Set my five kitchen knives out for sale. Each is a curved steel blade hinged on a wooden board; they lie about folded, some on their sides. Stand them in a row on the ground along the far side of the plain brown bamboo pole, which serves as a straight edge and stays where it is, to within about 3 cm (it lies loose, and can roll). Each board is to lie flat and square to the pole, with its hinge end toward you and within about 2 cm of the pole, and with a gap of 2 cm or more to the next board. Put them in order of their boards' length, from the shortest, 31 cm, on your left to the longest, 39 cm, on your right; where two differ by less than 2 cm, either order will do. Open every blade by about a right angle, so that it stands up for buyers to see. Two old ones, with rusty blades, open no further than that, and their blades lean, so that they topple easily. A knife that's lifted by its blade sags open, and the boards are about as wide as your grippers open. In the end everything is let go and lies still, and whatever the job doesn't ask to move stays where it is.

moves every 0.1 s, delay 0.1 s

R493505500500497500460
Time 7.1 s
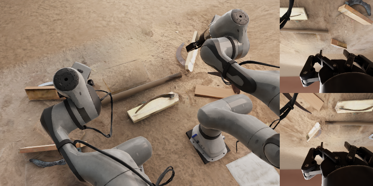C559 R572689430482588543409501460088e619642287 L430689364479588543410500456087e507645234

R486509501499494499460
R469520503498487499460
R459526504498482499462
R447534505497477499471
R443537505497474498480
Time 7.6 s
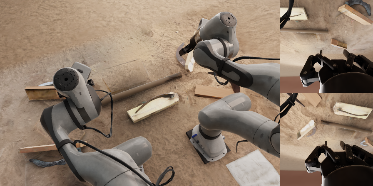C559 R558698430476590536420502440054e622636298 L430689364479588543410500456087e507645234

R439539506497473498489
R440538506498474498500
R446537495498474498500
R451536486498474498500
R461534470498474498500
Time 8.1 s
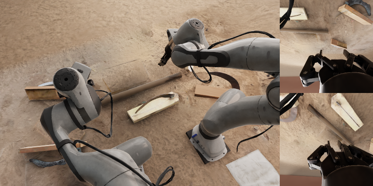C559 R528719429467593518459503409038e618621328 L430689364479588543410500456087e507645234

R467534459499473497500
R473534448500473497500
R475535445500474497500
R475536444500474497500
R474535445500474497500
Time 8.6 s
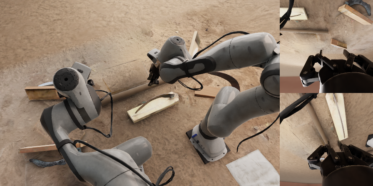C559 R512737404470595500509503400038e612618341 L430689364479588543410500456087e507645234

R477530452501478498500
R481526459501481498500
R487518472500486499500
R490513481500491499500
R496505494500496500500
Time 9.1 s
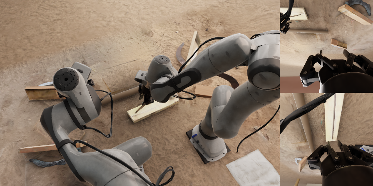C559 R503751382476597491544503410038e601617348 L430689364479588543410500456087e507645234

R499501498
hold
hold
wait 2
R503502501502501495500
R506504503505501491500
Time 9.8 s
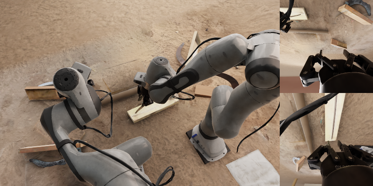C559 R502752381477597491545503411038e598617348 L430689364479588543410500456087e507645234

R509512506508501486500
R510519508509502483500
R507527507507502487500
R501528505504501494500
R501522503501500499462
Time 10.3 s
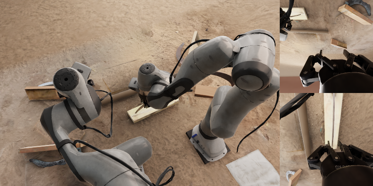C559 R506761383498600502544503410038e588617347 L430689364479588543410500456087e507645234

R500514502501500500462
R499504501501500500464
R500502500500500500473
R500501501500500500482
R500501500500500500491
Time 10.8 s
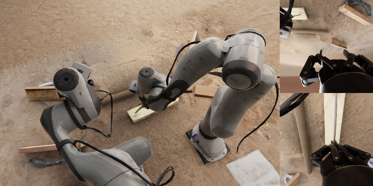C559 R506765384499600503544503410007e583618349 L430689364479588543410500456087e507645234

R500501500500500500495
R500501500500500500495
R501497500500500500495
R502494501
R506483502499500503495
R509474504498500505495
R517462506496499507495
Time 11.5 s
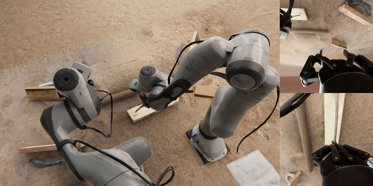C559 R507762384496600502544503410005e588618348 L430689364479588543410500456087e507645234

R521457508495499508495
R529453512495499509495
R534452514495499510495
R539454517495499510495
R540456518495499510495
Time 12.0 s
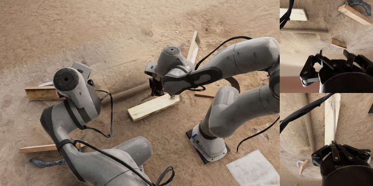C559 R521740390480598494544503410005e621621337 L430689364479588543410500456087e507645234

R532454515496499508495
R523450511497499507495
R506444505498499504495
R495441500
R481440492499499500495
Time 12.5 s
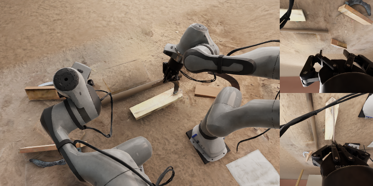C559 R533715396469594488544503410005e642633325 L430689364479588543410500456087e507645234

R474440488
R473442488499501500495
R474442491499502500495
R480439495499507500495
R486436499499511500495
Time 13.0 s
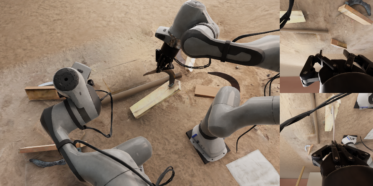C559 R521686391469594488541502409005e639630328 L430689364479588543410500456087e507645234

R493436505500514500495
R497438510500517500495
R497451524500519500495
R495462533500519500495
R492479550500519500495
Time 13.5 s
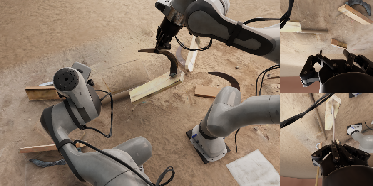C559 R517658398466594497511501401005e631626327 L430689364479588543410500456087e507645234

R490488559501520500495
R490494564501520500495
R490495564501519500495
R490494563501519500495
R490493565501520500495
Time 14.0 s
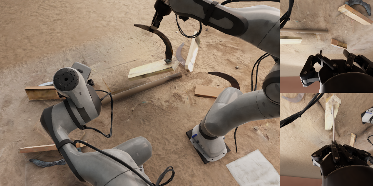C559 R512655429468594510474501403005e613619335 L430689364479588543410500456087e507645234

R490494564501520500495
R490493564501519500495
R491496564501519500495
R491499562501520500495
R491509558501520500495
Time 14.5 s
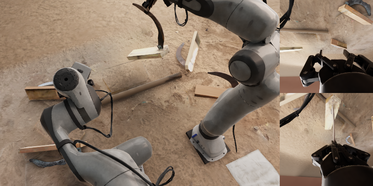C559 R508656463474594521440501420005e593617351 L430689364479588543410500456087e507645234

R491516555501519500495
R492527552501519500495
R493532550501520500495
R494531543501518500495
R494525537501515500495
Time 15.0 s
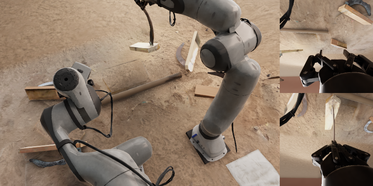C559 R504672490484594528415501447005e577623368 L430689364479588543410500456087e507645234

R496513525502510500495
R498506517502506500495
R500498506
R501494502
R500493500
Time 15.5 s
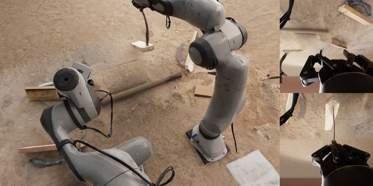C559 R502681500488594531408502460005e571628375 L430689364479588543410500456087e507645234

R500493500
R500493500
R501496500
hold
hold
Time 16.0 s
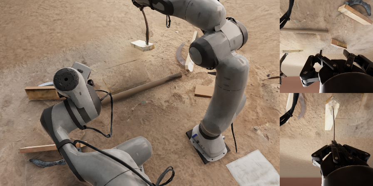C559 R502679500488594532409502460005e571628375 L430689364479588543410500456087e507645234

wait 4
R497501503
R495503507500499500495
R494508507500497500495
R495512503499497500495
R504515484
R512516468
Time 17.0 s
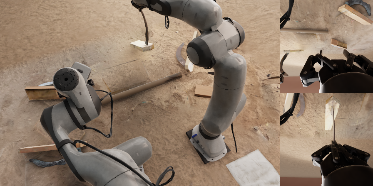C559 R501683501488594531410502457005e570628375 L430689364479588543410500456087e507645234

R520519453
R522521451500500499495
R520526453
R519528455
R520531456499501500495
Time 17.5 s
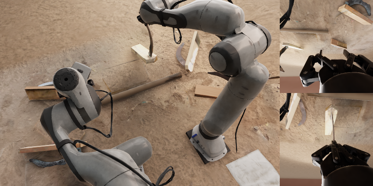C559 R510693479488594531410503456005e584619360 L430689364479588543410500456087e507645234

R521533456
R518533460
R516532462500501499495
R514530467
R513527471
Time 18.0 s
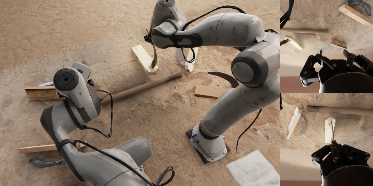C559 R519709458489595529410503457005e597617347 L430689364479588543410500456087e507645234

R511524476
R511522478
R508517482
R507514484499501499495
R507514486
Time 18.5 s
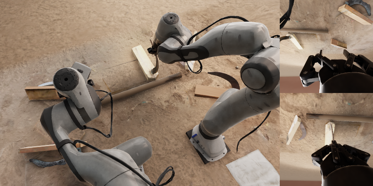C559 R524719447489595530410503457005e602617342 L430689364479588543410500456087e507645234

R506514487
R504509492
R503505495
R502503497
R502502498
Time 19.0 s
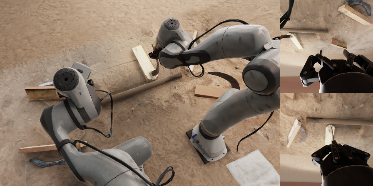C559 R525723443490595529409503458005e603617341 L430689364479588543410500456087e507645234

hold
hold
hold
hold
hold
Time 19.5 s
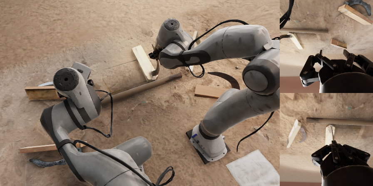C559 R526724443490595529409503458005e603617340 L430689364479588543410500456087e508644234

R500500500500500500533 L496506496499498498477
R500501500500500500533 L493512492497495496476
R500499499500500500532 L484524485495491493480
R501499499500500500523 L478531480493487490490
R501489497500500500515 L471542473492484487500
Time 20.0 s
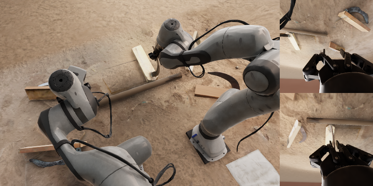C559 R526723443490595529409503458027e604617339 L426696359482591537415504447065e508641238

R503481494500500500506 L468546471492482485500
R510472491499498500500 L467548470493481483500
R517470489498496501500 L466547471494481483500
R533476490497491503500 L467546471496481482500
R545484491496488503500 L467547471498481482500
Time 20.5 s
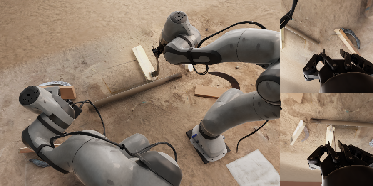C559 R532711439489595528411503454038e613619331 L410721343501598521443518420064e499627256

R559495494494484504500 L467547471500481482500
R564499496493482504500 L466547472501482482500
R568501497493481505500 L466547473503482482500
R567501496493481504500 L466547474505482483500
R566504497493481503500 L470542476505484485500
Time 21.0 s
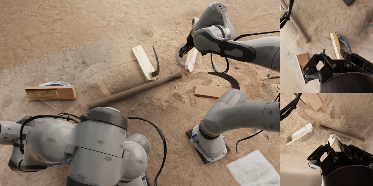C559 R565708436476596513429492430038e632628321 L394746326526593527483532407064e473618280

R565507499492481502500 L473536480505486487500
R562517499492481502500 L480523489504490491500
R559524499493481501500 L486515491504494494500
R556535501493481501500 L495504497502497498500
R554540501493481500500 L498501499
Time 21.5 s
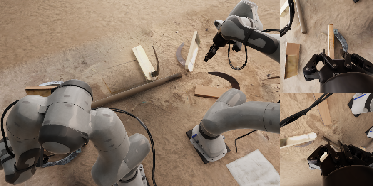C559 R598716433473596491458480412038e639632323 L384760318536585539508538408064e450624305

R548538501493483500500 L500500502
R541533502494486500500
R528522502496490500500
R520515502498493499500
R508506502499497499500
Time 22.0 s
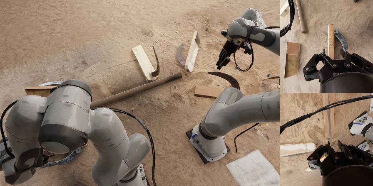C559 R620732433477594475481470406038e639629336 L384761318535585539509539408064e449625305

R503503502
R500500502
hold
hold
hold
R498506501
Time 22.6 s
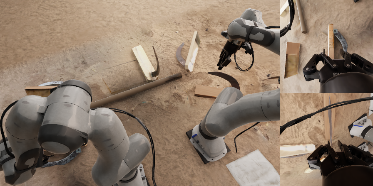C559 R621733433478594474482470406038e639629337 L384761318535585539508539408064e450625305

R496512500500499500500
R493522498
R493528496500499500500
R495527495
R496522496
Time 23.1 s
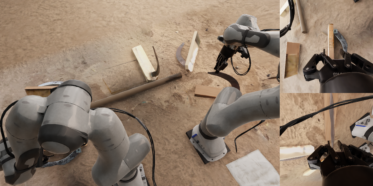C559 R618742431478594473483469406038e638629340 L384761318535585539509539408064e450625305

R498513498501500500462
R499509499501500500462
R500504500501499500464
R500502500500499500473
R500501501500500500482
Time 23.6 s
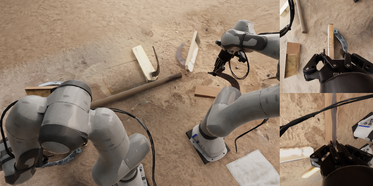C559 R617748430478594474484470406013e638629341 L384761318535585539509539408064e450625305

R500500501500500499492
R499500499500500499492
R499500498499500499492
hold
hold
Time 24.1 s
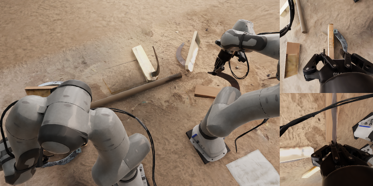C559 R617748431478594474484470406008e638629342 L384761318535585539509539408064e450625305

hold
hold
hold
hold
R503497501500500501492
R505494501501501502492
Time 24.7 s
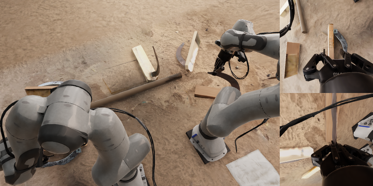C559 R617748430479594473484470406008e639629341 L384761318535585539509539408064e450625305

R513486503501501504492
R520479504502501506493
R529468506502502507493
R533463506502504508494
R527455507502504507495
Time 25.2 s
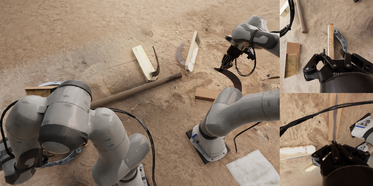C559 R627738431469592476483470406005e642631336 L384761318535585539509539408064e450625305

R520451508502505506500
R503445509502505502500
R493443509502506500496
R483442508502506499496
R482443507502506499496
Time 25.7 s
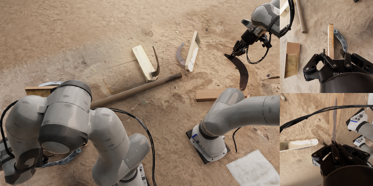C559 R630712435462591482476471407005e642632330 L384761318535585539509539408064e450625305

R484441505502505499496
R486439505502503499496
R488438503
R489439503
R482448500
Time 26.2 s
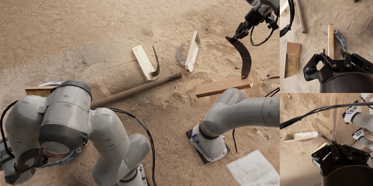C559 R622682437462591486470474408005e638630329 L384761318535585539509539408064e450625305

R474457498
R461475493
R453485490
R445495486
R443497486
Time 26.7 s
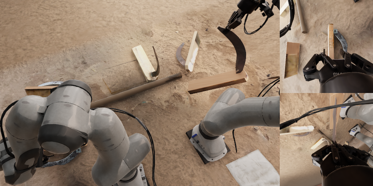C559 R602667434463591484471473408005e635628329 L384761318535585539509539408064e450625305

R443499486502503501496
R442498487501503501496
R442498487501505501496
R442497487501506500496
R441497487502509501496
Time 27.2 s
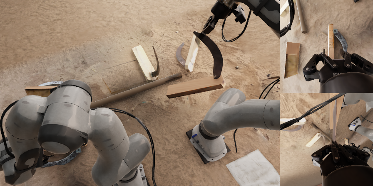C559 R571667426462591486467472410005e633628324 L384761318535585539509539408064e450625305

R441496486502511501496
R441496487502512501496
R442496488502512501496
R443496497502513501496
R446496505501513501496
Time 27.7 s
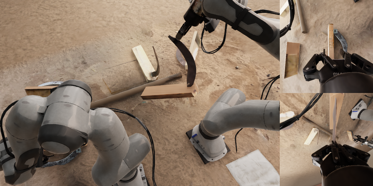C559 R539667418461592494450473418005e628626322 L384761318535585539509539408064e450625305

R449496520501512501496
R452495530501512502496
R455493542502513502496
R456493546502513501496
R456492548502512501496
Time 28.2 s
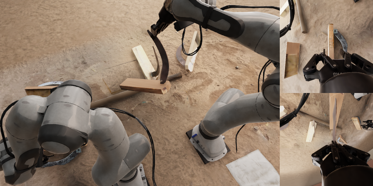C559 R514668430460592503433473431005e613619332 L384761318535585539509539408064e450625305

R456493549501512501496
R456496546501512501496
R457499545501512501496
R457507542502512501496
R457512540502512501496
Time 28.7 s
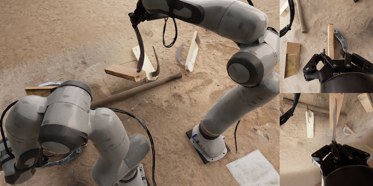C559 R490671453462592511419473447005e590617351 L384761318535585539509539408064e450625305

R456517538502513501496
R455518537502513501496
R456519538503512501496
R456519537503512501496
R461515534502511501496
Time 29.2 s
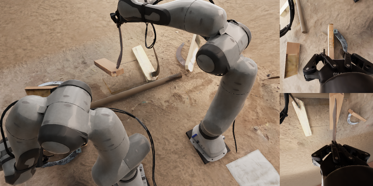C559 R468686470466592520409474467005e571625367 L384761318535585539509539408064e450625305

R466510530502509500496
R477502522502506501496
R485498516502504501496
R494493508502502501496
R499491505
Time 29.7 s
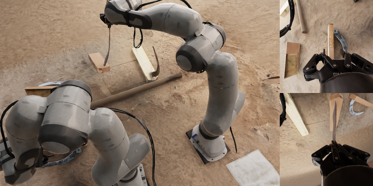C559 R454694480469592524406474478005e558635377 L384761318535585539509539408064e450625305

R501490503
R501491503
R500491504
R500491504
R500493502
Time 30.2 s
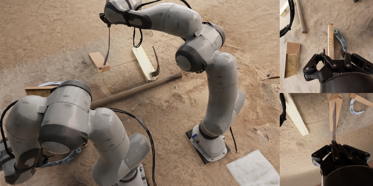C559 R454693481469592525406474478005e557635377 L384761318535585539509539408064e450625305

R500497501
hold
hold
hold
hold
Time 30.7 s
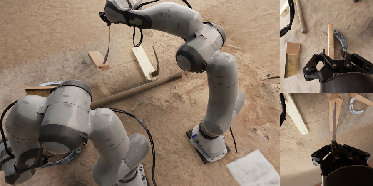C559 R454692481469591525406474478005e558634377 L384761318535585539509539408064e450625305

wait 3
R504503500500501500496
R508505499500502500496
R517511498500504500496
R522514497500505500496
R524517488498504499496
R521517480495502499496
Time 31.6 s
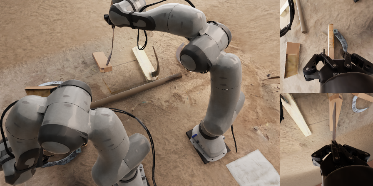C559 R462696480471592527405474484005e561631374 L384761318535585539509539408064e450625305

R515516463490497497496
R510516453486493497496
R507517446483491495496
R508521447483491495495
R508523450484491494496
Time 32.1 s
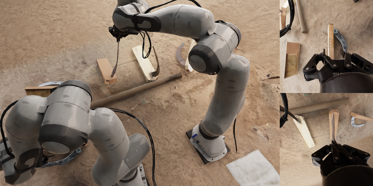C559 R468705459476597504404477481005e566627369 L384761318535585539509539408064e450625305

R508523453484492494496
R507520461487494495496
R505518468490495496496
R504515475495497498496
R504513478497498499496
